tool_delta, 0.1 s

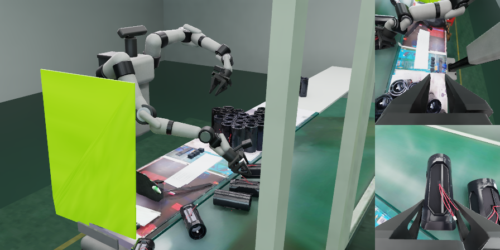R 268 778 1554, 77 64 -10, -12 -1 -99, 63. L 130 521 1901, -52 71 -47, -81 -24 54, 31. Camera 828, 0 34 94, 100 0 0

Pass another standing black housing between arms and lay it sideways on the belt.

R498497504497491504459 L500500500500500500501
